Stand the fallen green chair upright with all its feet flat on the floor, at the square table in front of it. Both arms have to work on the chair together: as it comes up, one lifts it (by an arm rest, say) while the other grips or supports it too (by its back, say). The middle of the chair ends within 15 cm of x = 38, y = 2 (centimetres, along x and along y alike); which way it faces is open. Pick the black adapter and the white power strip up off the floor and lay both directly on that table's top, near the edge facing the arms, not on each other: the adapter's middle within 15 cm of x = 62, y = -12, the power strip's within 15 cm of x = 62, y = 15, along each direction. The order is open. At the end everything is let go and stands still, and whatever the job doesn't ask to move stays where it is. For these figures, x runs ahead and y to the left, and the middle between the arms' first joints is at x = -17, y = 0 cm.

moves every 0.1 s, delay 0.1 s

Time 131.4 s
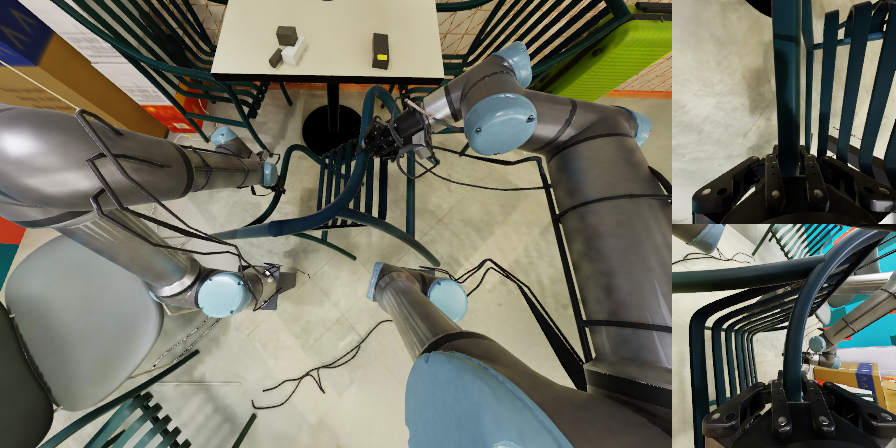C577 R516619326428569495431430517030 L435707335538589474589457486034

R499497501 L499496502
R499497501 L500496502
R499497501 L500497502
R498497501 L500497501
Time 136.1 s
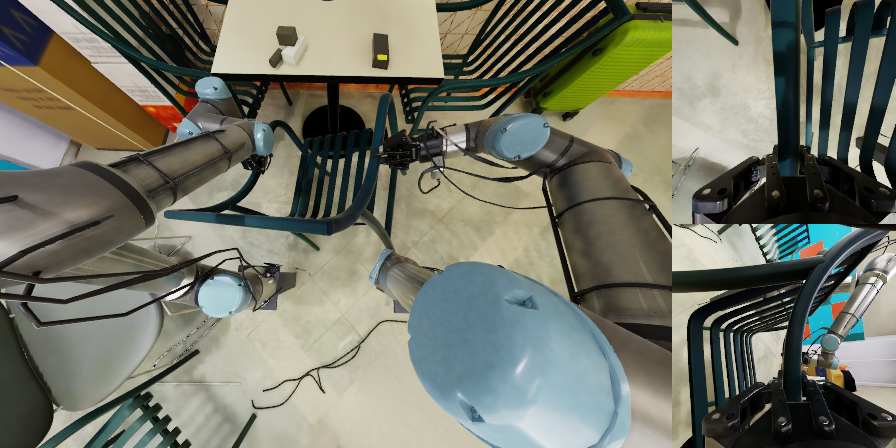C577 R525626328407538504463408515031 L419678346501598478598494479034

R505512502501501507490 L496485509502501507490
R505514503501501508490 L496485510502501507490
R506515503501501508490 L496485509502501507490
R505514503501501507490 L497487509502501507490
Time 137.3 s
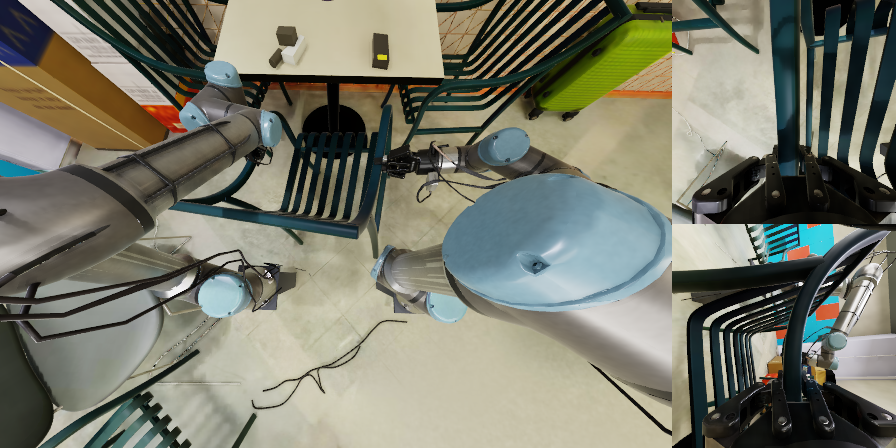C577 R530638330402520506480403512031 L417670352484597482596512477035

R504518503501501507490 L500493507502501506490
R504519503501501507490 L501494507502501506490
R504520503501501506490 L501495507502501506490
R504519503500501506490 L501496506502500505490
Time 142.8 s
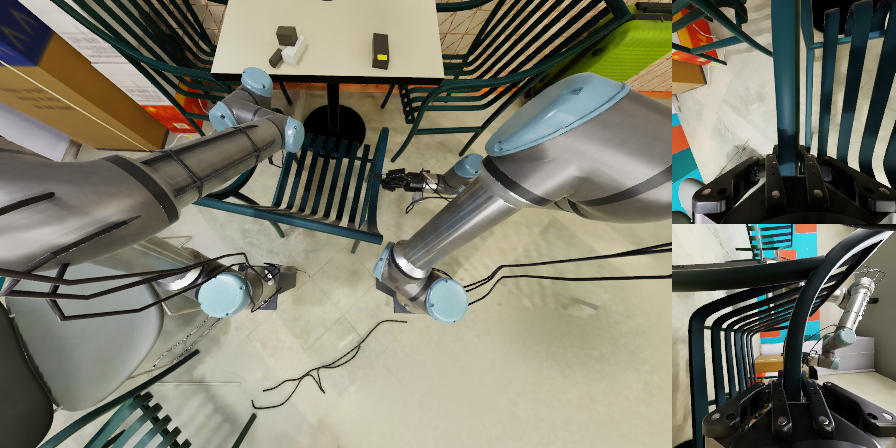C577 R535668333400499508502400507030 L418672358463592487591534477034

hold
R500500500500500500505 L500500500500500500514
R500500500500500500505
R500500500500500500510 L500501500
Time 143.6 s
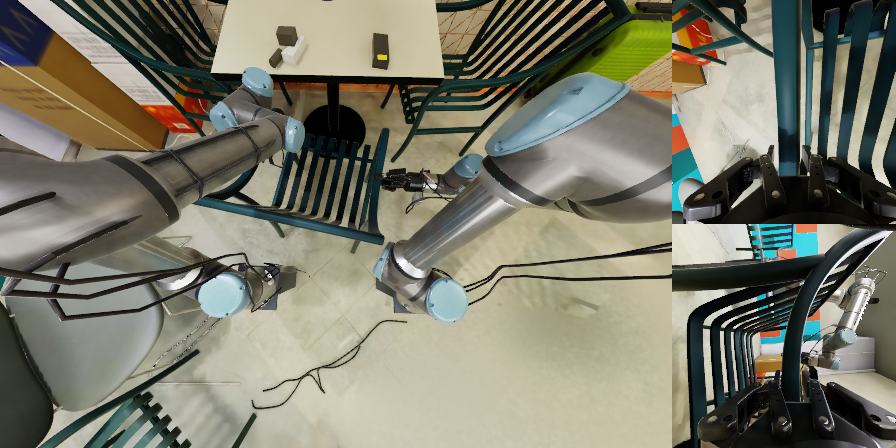C577 R535668333400499508502400506041 L419672358463592487591534477048

R499501499500500500526 L499501500500500500508
R505501499500500500540 L502495501500500500540
R511501499500500500536 L504489501500500500540
R518501498500500500527 L507484502500500500534
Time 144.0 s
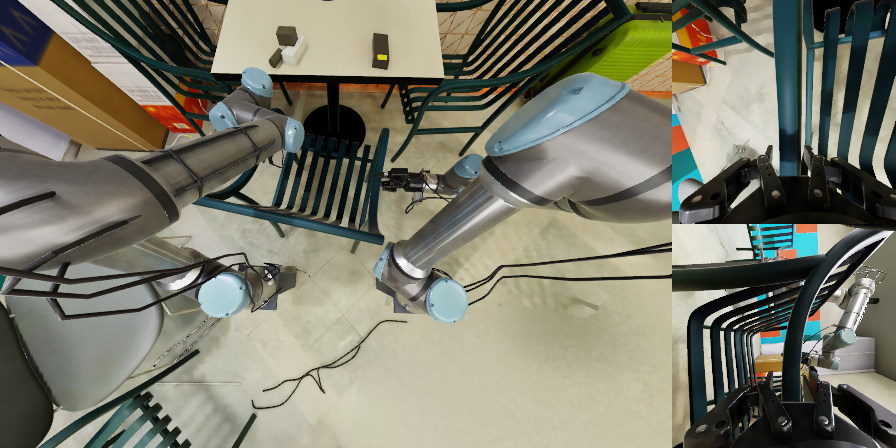C577 R535668333400499508502400506067 L418672357463592487591534477056

R521500498500500500522 L509479503501500500532
R523500498500500500512 L510478504501500500519
R522500498 L510478504501500500505
R519500499 L509481503
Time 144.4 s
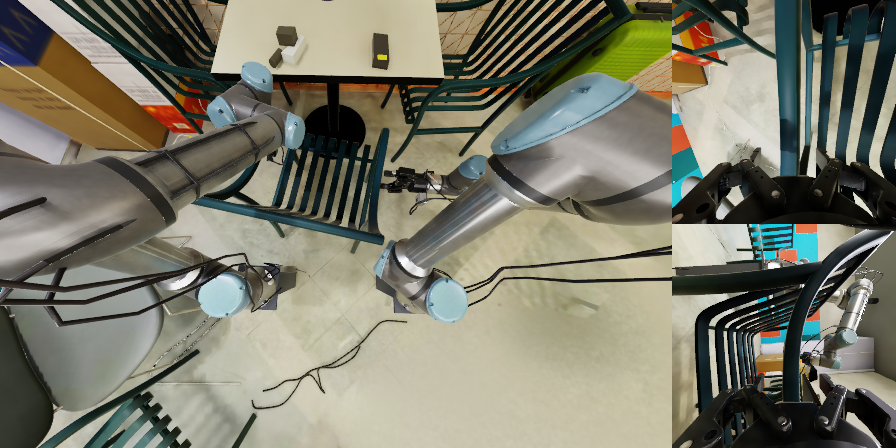C577 R540668332400499509502400506088 L420668358462592487591534477088

R518500499 L508482503
R516500499 L508484502
R516500499 L508484502
R515500499 L507485502
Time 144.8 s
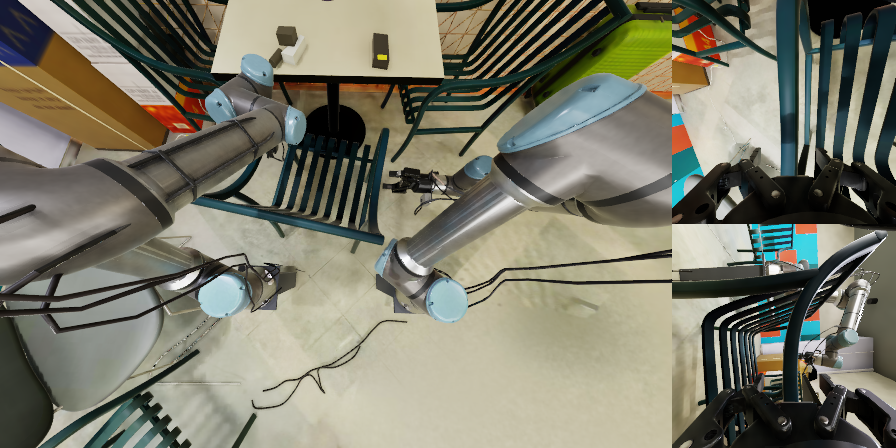C577 R544668332400499509502400506088 L421664359462592487591534477088

R514500499 L507486502
R512500499 L506487502
R511500499 L506488502
R510499499 L506489502
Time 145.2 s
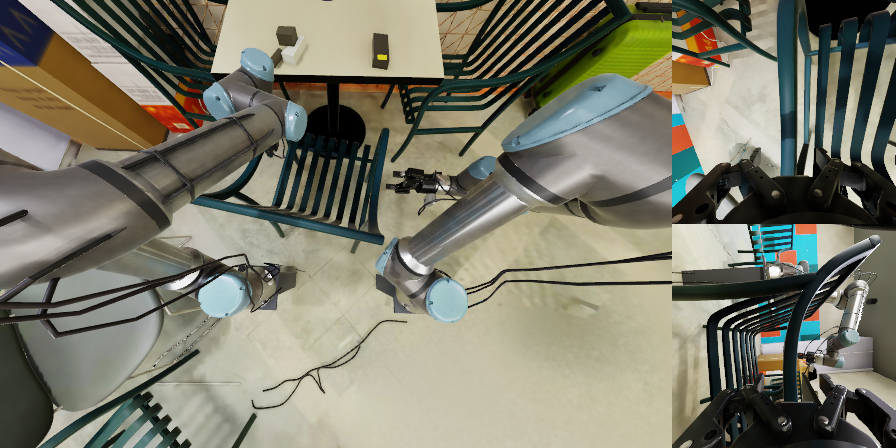C577 R547669332400499509502400506088 L422662359462592487591534477088

R508499499 L505491502
R508499499 L505491502
R507500499 L505492501
R507500499 L505492501
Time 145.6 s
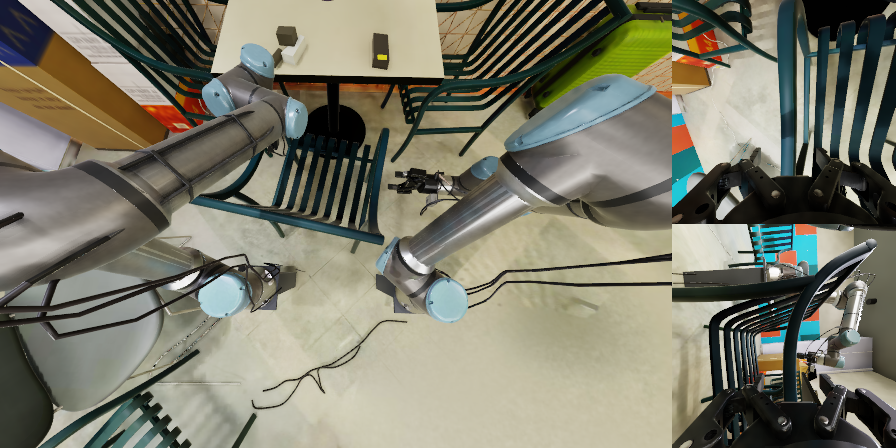C577 R549668332400499509502400506088 L423660359462592487591534477088

R507500500 L504492501
R506500500 L504493501
R506500500 L504493501
R505499500 L504494501
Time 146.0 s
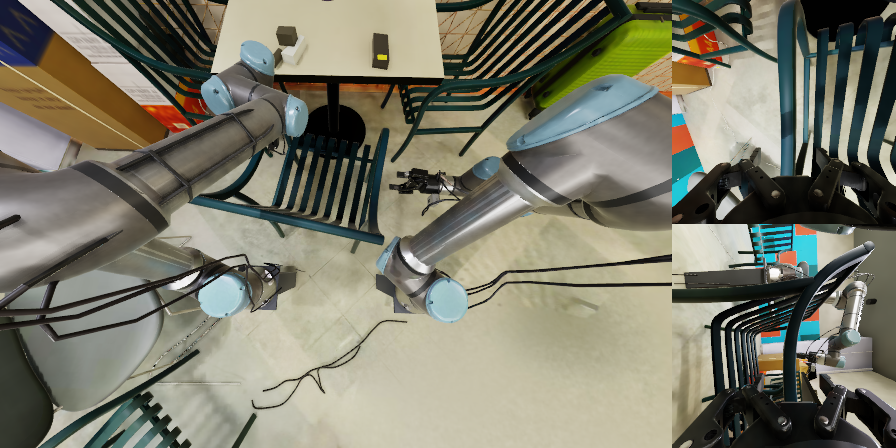C577 R551669332400499509502400506088 L424659359462592487591534477088

R505499500 L504494501
R505499499 L504494501
R505500499 L504494501
R505500499 L504494501
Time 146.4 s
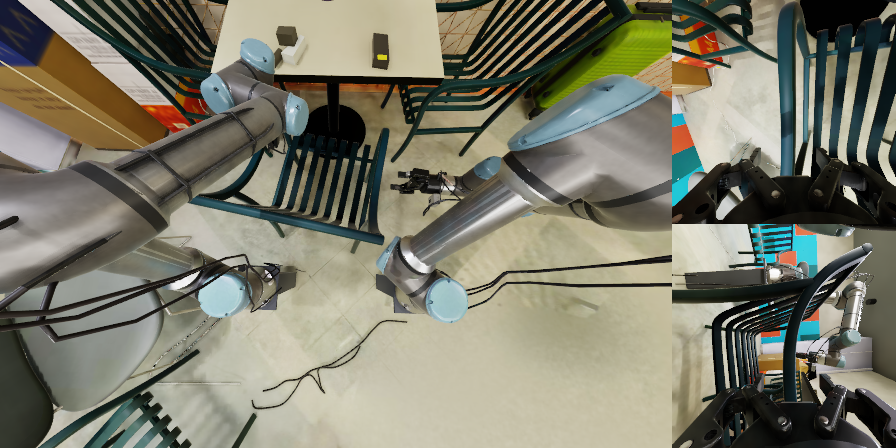C577 R552668332400499509502400506088 L424658360462592487591534477088

R505500500 L504494501
R505500500 L503494501
R505500500 L503494501
R505500500 L503494501
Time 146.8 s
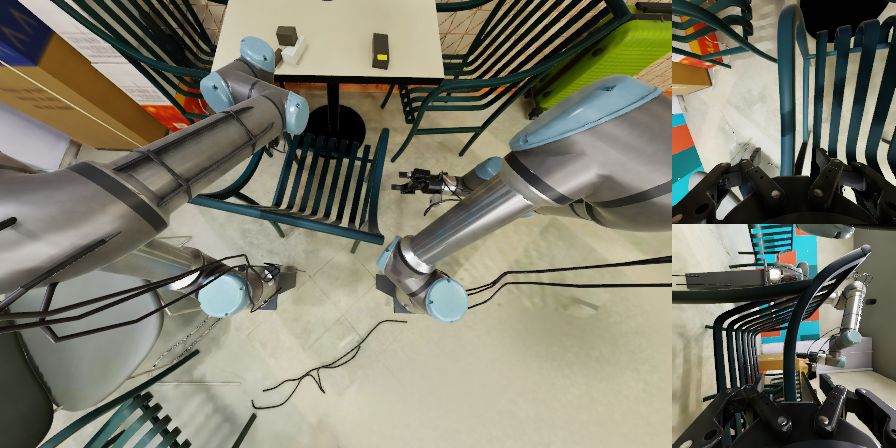C577 R553669331400499509502400506088 L424657360462592487591534477088

R504499500 L503495501
R503499500 L503496501
R502499500 L503496501
L503497501
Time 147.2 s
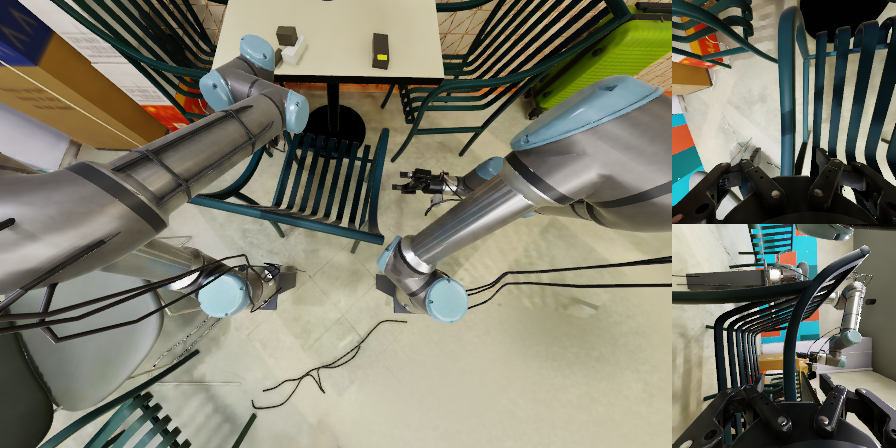C577 R553669331400499509502400506088 L425656360462592487591534477088

L502497500
L502498500
hold
hold
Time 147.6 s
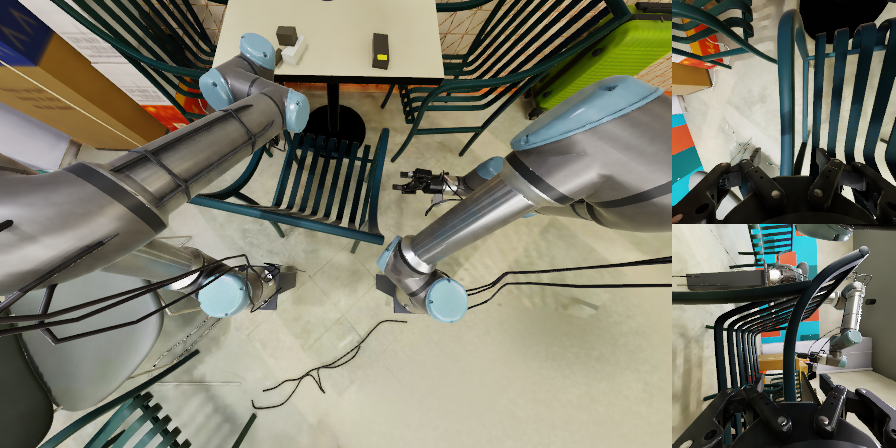C577 R554668331400499508502400507088 L425656360462592488591534477088

hold
hold
hold
hold
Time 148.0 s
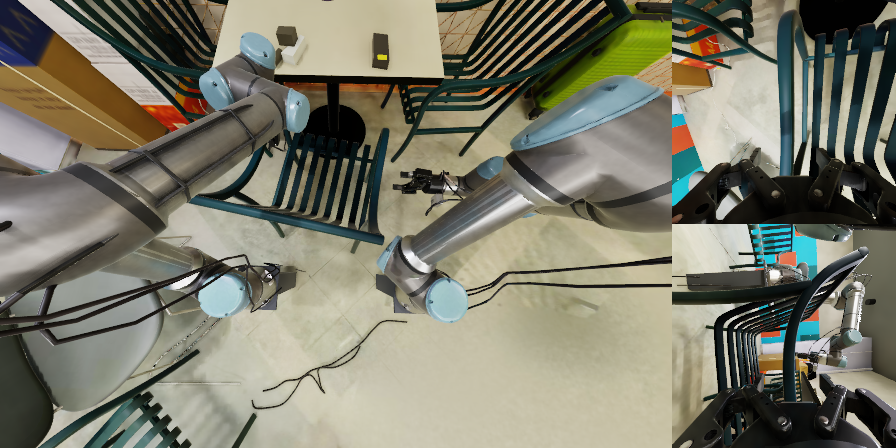C577 R554668331400499508502400507088 L425655360463592488591534477088

hold
hold
hold
hold
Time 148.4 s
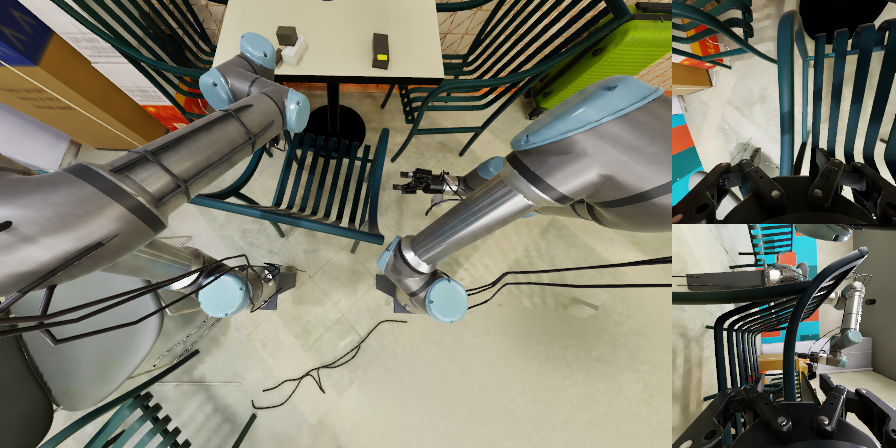C577 R554668331400499508502400507088 L425655360463592488591534477088

hold
hold
hold
hold
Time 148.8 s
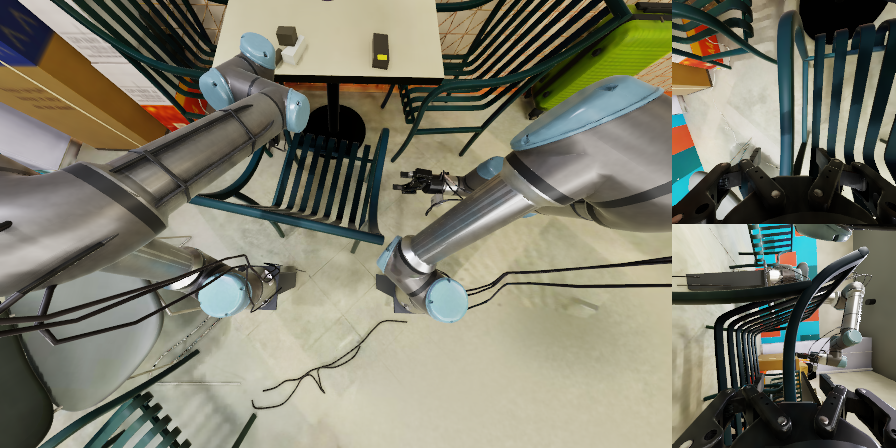C577 R554668331400499508502400507088 L425655360463592488591534477088

done
